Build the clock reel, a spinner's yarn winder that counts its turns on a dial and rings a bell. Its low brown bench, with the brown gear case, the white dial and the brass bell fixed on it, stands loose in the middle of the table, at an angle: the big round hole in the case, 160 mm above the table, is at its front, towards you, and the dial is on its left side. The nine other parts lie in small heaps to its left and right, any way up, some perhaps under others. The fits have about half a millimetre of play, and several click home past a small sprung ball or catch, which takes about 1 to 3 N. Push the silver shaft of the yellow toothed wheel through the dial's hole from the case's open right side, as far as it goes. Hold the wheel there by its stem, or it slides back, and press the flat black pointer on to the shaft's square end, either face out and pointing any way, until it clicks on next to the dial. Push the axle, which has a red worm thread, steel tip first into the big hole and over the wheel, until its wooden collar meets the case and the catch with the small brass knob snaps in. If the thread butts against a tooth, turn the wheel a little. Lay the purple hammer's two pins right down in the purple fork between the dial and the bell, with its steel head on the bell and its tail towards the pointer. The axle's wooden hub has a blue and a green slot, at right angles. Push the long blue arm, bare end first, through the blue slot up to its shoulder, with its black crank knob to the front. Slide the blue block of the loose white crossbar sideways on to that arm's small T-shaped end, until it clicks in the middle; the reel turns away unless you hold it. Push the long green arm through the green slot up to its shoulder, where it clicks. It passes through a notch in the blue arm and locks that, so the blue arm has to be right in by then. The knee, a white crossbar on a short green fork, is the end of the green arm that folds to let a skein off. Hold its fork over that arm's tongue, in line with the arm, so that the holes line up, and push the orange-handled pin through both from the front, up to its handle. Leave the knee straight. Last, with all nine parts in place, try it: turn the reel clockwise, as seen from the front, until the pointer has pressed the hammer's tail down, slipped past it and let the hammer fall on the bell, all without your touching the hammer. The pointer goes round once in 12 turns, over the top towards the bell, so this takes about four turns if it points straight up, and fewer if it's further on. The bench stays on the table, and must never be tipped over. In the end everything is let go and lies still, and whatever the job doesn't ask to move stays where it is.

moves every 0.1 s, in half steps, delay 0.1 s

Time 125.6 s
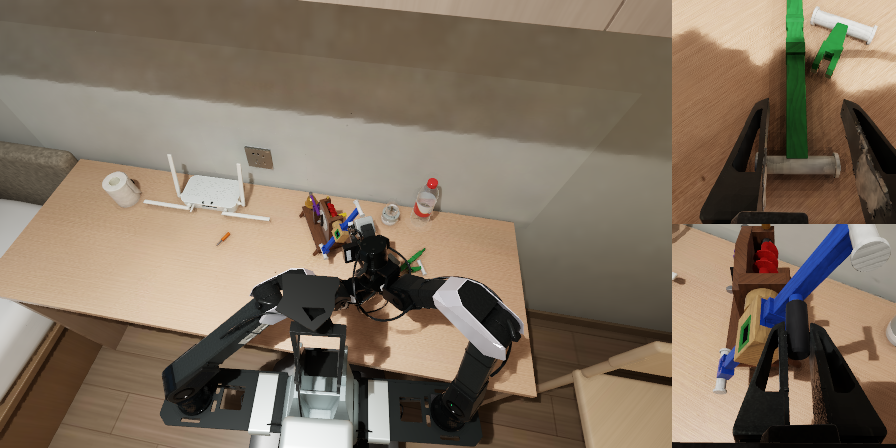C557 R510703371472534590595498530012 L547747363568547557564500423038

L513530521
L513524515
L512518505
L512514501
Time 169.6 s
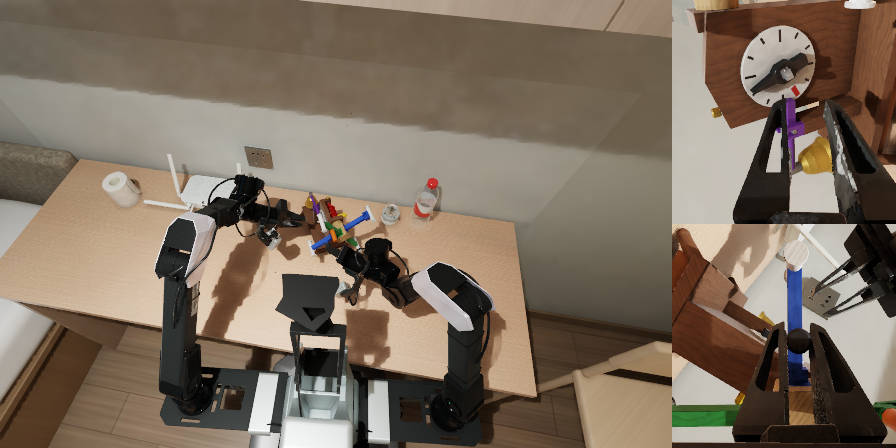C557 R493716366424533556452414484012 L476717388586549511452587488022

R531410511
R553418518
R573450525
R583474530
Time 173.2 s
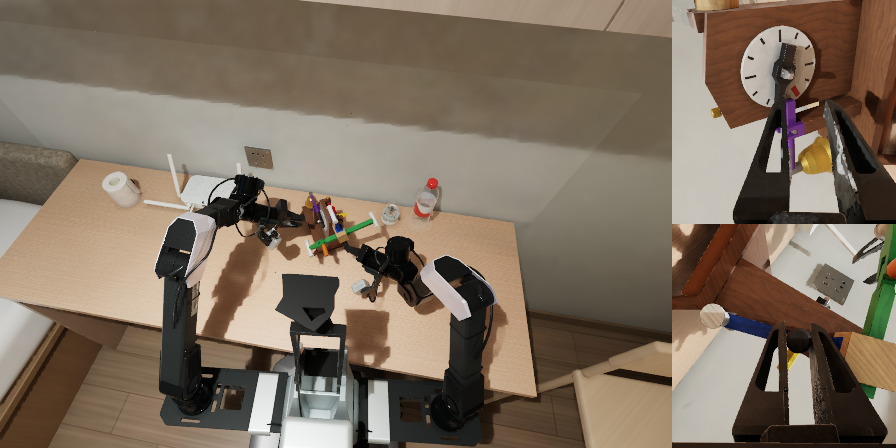C557 R507726370423530556453414482013 L476717388586549511452587488022

hold
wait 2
R484502495
R469504489
R443492481
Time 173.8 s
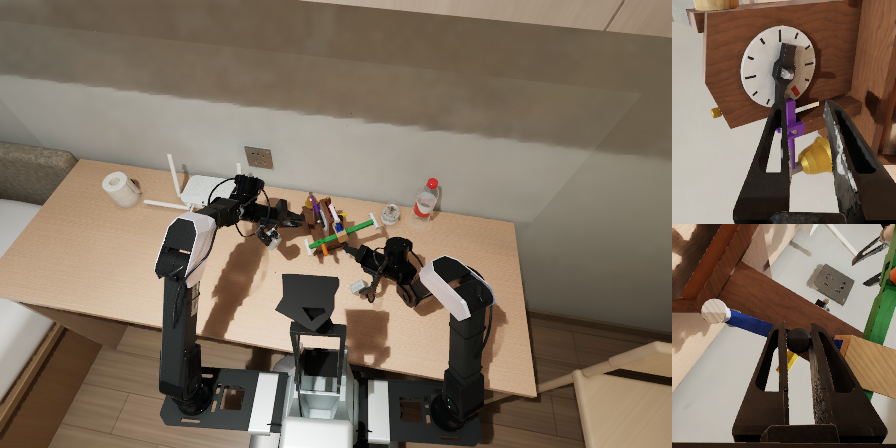C557 R505726370423530556453414482013 L476717388586549511452587488022

R429480475
R433452475
R447432478
R473416489
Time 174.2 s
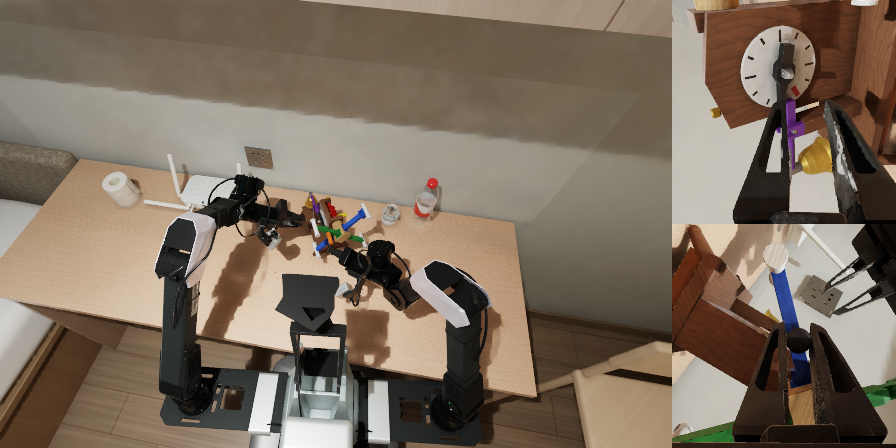C557 R494720366425532557451414484013 L476717388586549511452587488022

R494404496
R526410509
R549418518
R569444523
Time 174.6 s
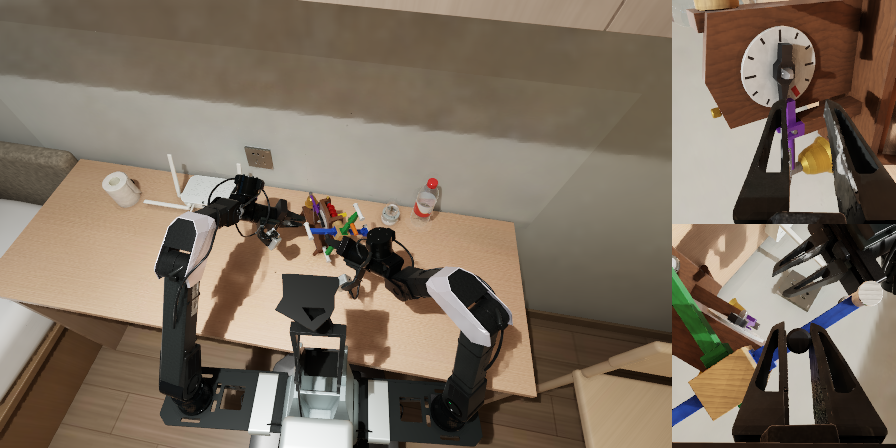C557 R497705367423532555453414484012 L476717388586549511452587488022

R581468528
R583504530
R581528528
R563556523
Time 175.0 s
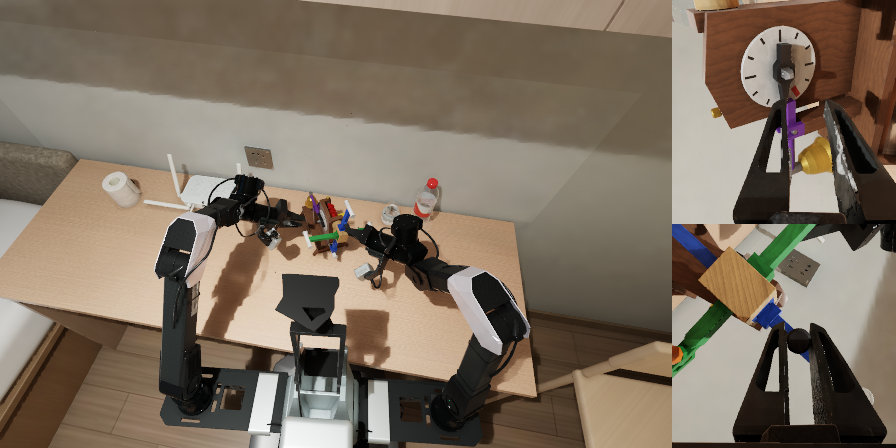C557 R511703371422530555454413482012 L476717388586549511452587488022

R547574518
R518588507
R496598498
R465588488
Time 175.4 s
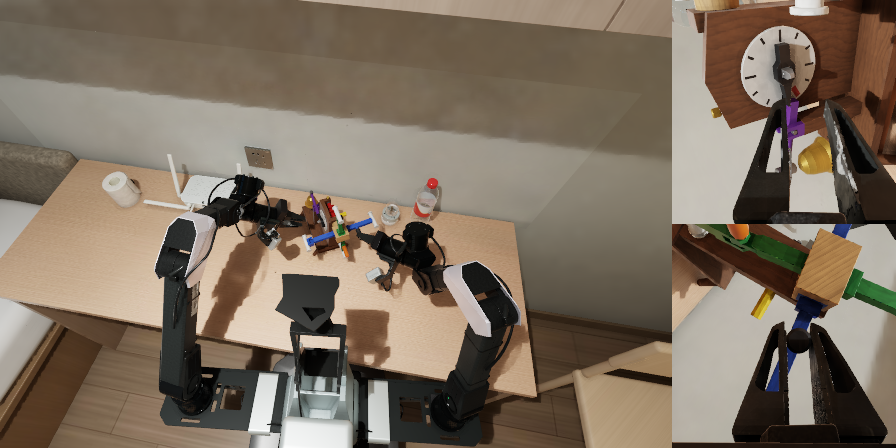C557 R515717373423529556454413481012 L476717388586549511452587488022

R441572479
R425540471
R419516470
R423480471
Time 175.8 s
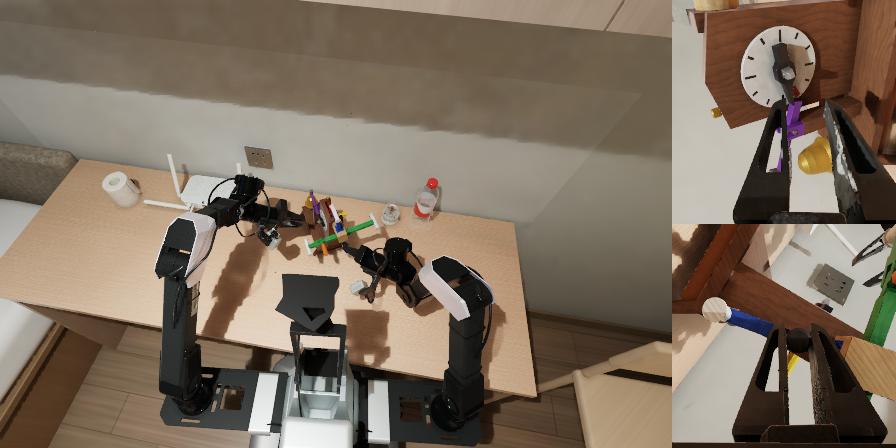C557 R503726369424530557453414483012 L476717388586549511452587488022

R427458473
R449434480
R465416486
R494410496
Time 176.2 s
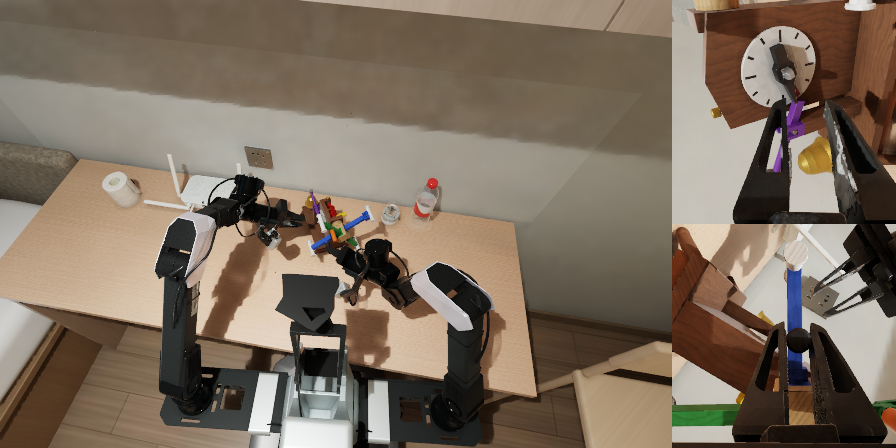C557 R493717366424533557451414484013 L476717388586549511452587488022

R518404505
R547420518
R567436523
R579468528
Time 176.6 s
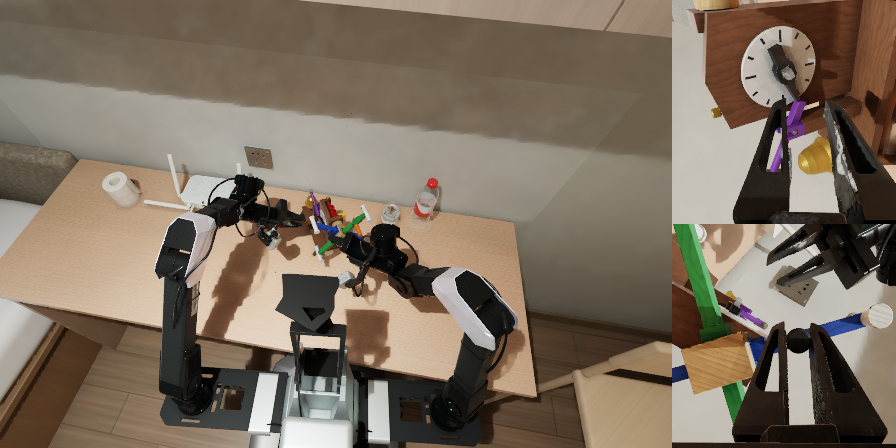C557 R499703367423532555453413483013 L476717388586549511452587488022

R587492530
R579528528
R571550527
R545572516
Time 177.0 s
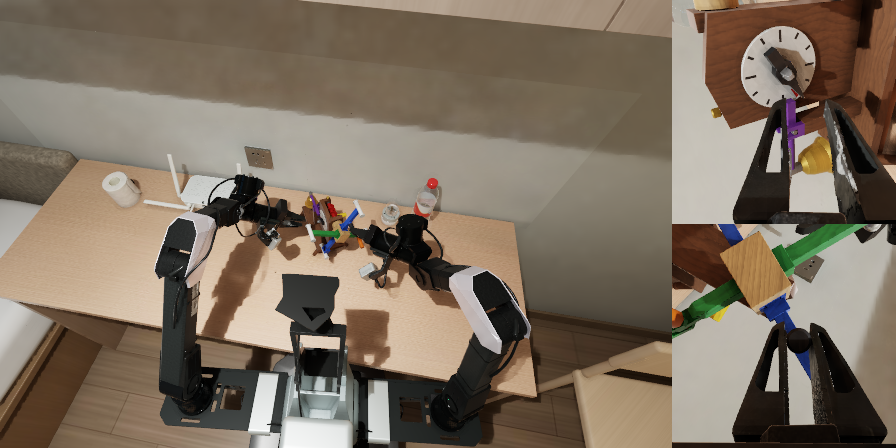C557 R512704372422530555454413482012 L476717388586549511452587488022

R527588511
R494592496
R469592487
R457564484
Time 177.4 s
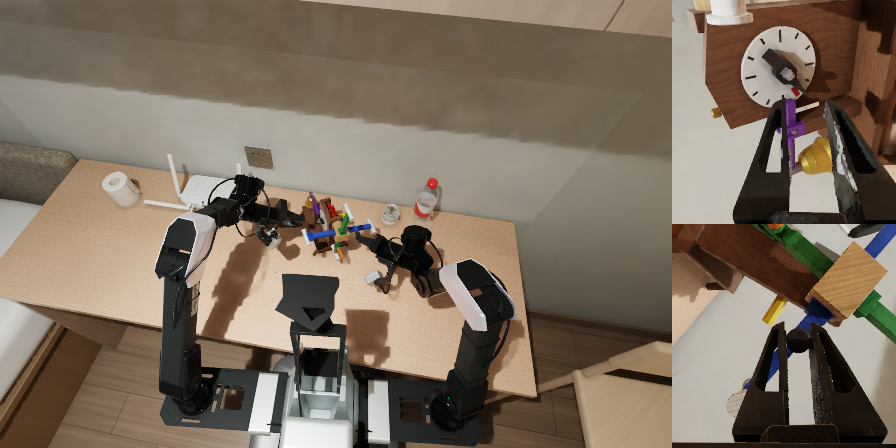C557 R514721372423530557453414482012 L476717388586549511452587488022

R457536484
R478514491
R492504496
hold
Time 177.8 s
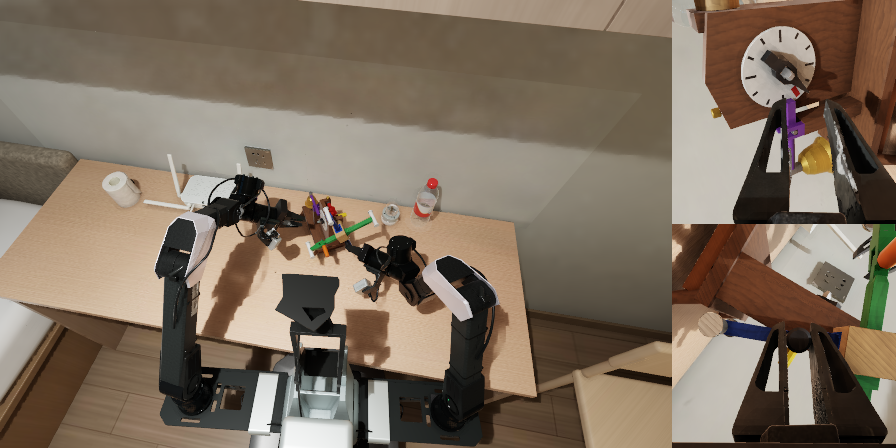C557 R508725371423531556453414482012 L476717388586549511452587488022

hold
R500500500500500500518
R500500500500500500518
R506498496500500500514
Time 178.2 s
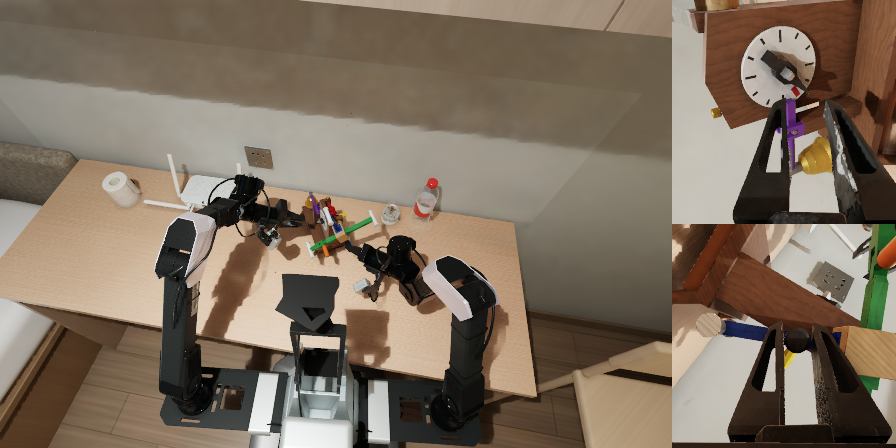C557 R508725371423530556453414482028 L476717388586549511452587488022

R512496491
R527490483
R539480476
R553476470
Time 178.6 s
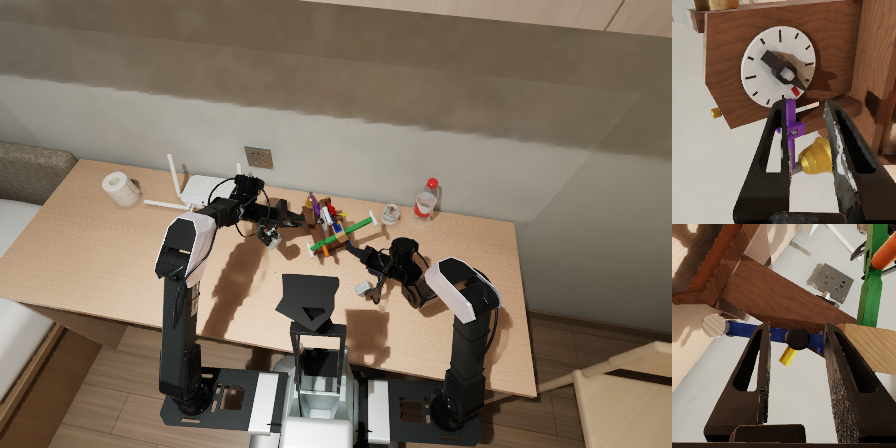C557 R512723368423530556453413482029 L476717388586549511452587488022

R558478465
R549482472
R535488480
R520494489
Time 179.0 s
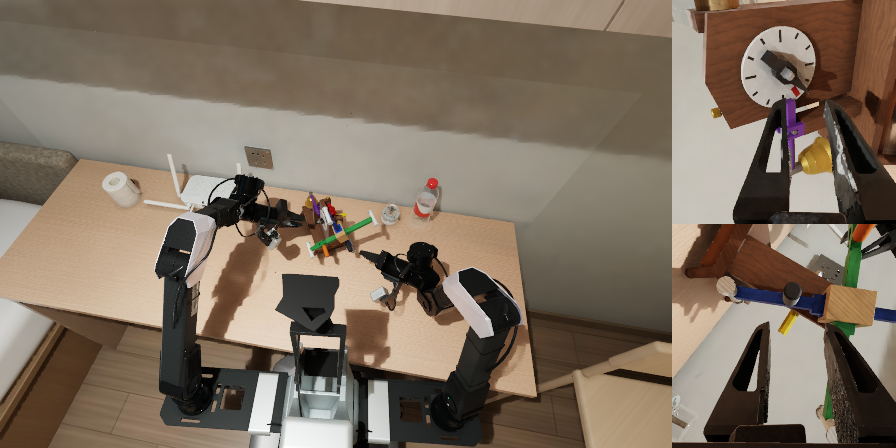C557 R520720362423530556453413482029 L476717388586549511452587488022

R510498496
R504500500
hold
hold
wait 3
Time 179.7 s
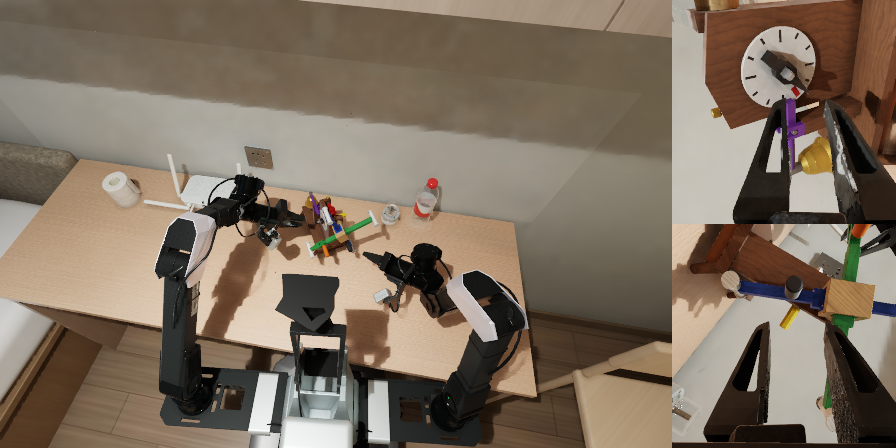C557 R521720362423531556453413483029 L476717388586549511452587488022

hold
hold
hold
hold
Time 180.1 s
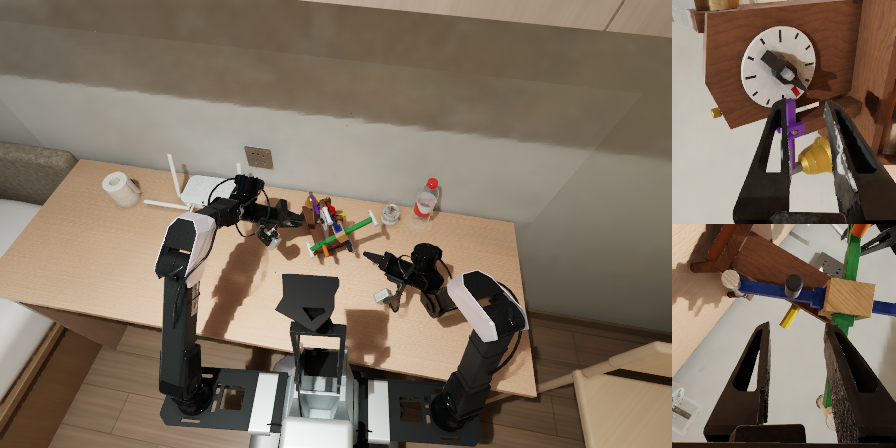C557 R521720362423531556453414483029 L476717388586549511452587488022

hold
hold
hold
hold
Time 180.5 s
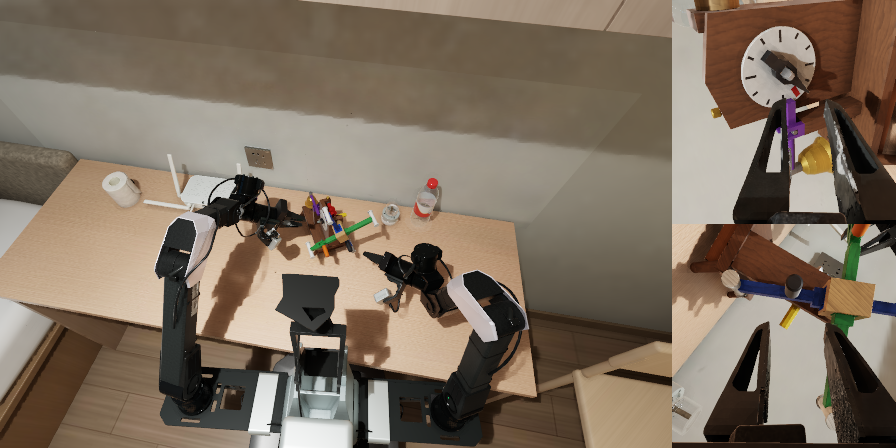C557 R521720362423530556453414483029 L476717388586549511452587488022

hold
hold
hold
hold
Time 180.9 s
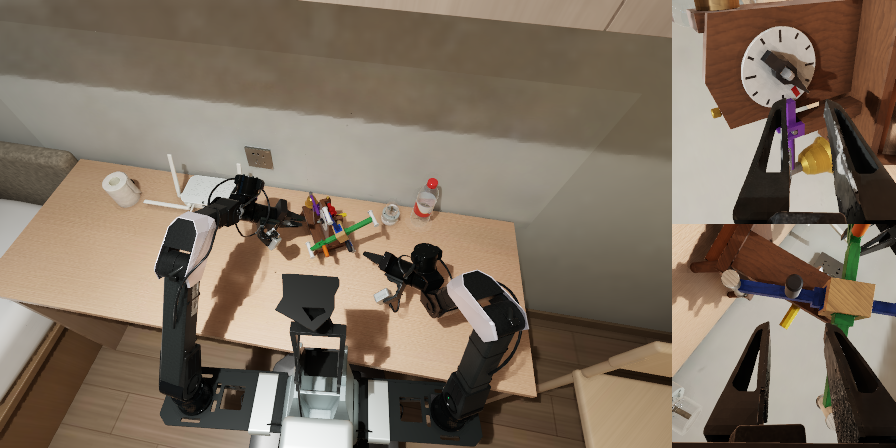C557 R521720362423530556453414483029 L476717388586549511452587488022

done
